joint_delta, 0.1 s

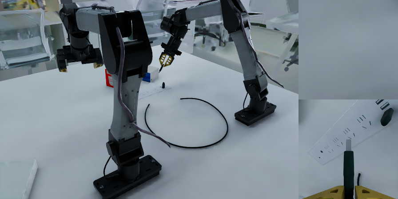R joints 10 118 101 -63 -29 58, 414 -150 133, 7 50 -86, -69 -60 -40, 7. L joints -2 82 76 -50 8 11, 365 274 234, 56 -15 -82, -27 -96 0, 94. Camera -492 598 589, 71 -52 -48, -59 -81 0

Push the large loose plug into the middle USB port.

R505536560464538647493 L500500500500500500501
